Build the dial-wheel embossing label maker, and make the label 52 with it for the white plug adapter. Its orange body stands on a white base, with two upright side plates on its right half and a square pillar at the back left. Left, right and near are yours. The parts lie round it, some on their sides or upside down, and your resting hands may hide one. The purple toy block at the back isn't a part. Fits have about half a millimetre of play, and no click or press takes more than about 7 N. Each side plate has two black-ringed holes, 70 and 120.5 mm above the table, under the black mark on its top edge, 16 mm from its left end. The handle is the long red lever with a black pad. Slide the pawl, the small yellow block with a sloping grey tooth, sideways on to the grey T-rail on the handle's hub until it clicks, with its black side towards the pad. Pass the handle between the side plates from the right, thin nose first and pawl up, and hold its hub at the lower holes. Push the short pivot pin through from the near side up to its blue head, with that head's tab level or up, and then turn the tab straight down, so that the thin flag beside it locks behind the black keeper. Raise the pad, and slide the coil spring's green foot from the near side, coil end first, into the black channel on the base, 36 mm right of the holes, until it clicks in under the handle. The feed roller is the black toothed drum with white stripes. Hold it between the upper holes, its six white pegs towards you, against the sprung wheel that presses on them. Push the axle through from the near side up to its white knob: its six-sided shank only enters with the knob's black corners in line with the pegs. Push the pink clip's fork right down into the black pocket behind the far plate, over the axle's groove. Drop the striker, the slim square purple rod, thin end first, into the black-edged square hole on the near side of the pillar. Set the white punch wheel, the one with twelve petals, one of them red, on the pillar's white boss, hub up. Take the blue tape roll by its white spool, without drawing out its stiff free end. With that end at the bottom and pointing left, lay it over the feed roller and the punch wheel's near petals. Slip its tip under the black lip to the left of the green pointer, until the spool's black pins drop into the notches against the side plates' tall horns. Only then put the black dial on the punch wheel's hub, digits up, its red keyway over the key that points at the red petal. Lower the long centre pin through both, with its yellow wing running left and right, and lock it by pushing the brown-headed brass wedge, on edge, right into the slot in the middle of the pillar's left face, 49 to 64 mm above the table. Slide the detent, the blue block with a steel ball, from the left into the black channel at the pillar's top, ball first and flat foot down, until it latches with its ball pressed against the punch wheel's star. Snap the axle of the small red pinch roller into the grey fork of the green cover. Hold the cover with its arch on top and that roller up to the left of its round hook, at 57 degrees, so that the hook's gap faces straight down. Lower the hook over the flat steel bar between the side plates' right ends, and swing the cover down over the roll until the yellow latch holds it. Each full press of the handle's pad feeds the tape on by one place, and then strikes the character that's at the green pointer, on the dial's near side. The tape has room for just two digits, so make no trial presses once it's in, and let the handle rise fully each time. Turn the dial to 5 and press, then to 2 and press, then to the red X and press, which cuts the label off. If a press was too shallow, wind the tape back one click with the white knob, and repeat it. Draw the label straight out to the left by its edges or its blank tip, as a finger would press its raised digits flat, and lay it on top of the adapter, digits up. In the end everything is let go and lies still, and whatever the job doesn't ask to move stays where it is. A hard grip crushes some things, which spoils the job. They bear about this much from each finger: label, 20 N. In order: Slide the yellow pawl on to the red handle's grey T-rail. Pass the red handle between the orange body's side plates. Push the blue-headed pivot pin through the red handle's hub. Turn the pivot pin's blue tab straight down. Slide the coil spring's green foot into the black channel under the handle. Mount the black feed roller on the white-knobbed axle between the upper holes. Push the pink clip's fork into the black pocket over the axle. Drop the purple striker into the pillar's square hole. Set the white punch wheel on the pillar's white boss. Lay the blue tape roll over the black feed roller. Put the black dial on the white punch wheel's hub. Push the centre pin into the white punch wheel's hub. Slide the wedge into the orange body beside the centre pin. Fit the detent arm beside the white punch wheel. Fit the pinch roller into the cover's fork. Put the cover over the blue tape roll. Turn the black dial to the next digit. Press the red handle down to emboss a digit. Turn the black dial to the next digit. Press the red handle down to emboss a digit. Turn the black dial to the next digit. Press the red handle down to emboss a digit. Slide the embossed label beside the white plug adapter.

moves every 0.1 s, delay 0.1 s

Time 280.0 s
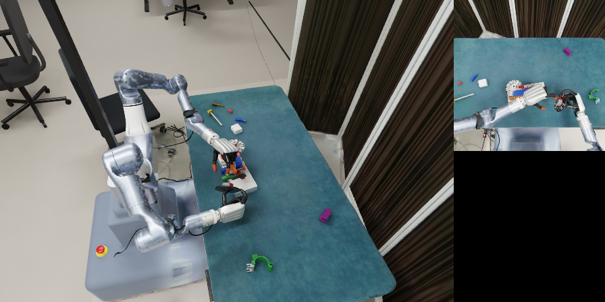C547 R505742415508463593600507494041e441694340 L492730430481559421569451447066e438692537

R490498506508501501490
R490496505509501501490
R489498506508501501490
R491498505507502501490
